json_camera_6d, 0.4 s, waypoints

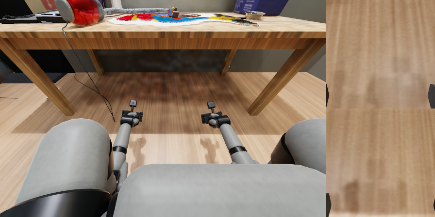R 342 61 805, 13 -3 99, 98 -16 -13, 89. L -217 46 804, -12 -8 99, 98 13 13, 89. Base. Camera 117, 0 -70 -71
{"right": {"position": [0.342, 0.061, 0.805], "rotation": [-0.164, -0.986, -0.010, 0.978, -0.161, -0.133], "gripper": 0.089}, "left": {"position": [-0.217, 0.046, 0.804], "rotation": [0.142, -0.988, -0.064, 0.982, 0.133, 0.131], "gripper": 0.089}, "base": [0.000, 0.000, 0.000]}

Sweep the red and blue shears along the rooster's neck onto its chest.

{"right": {"position": [0.320, 0.025, 0.743], "rotation": [-0.169, -0.984, 0.054, 0.982, -0.173, -0.072], "gripper": 0.089}, "left": {"position": [-0.208, 0.007, 0.740], "rotation": [0.145, -0.987, -0.072, 0.983, 0.135, 0.124], "gripper": 0.089}, "base": [0.000, 0.000, 0.001]}
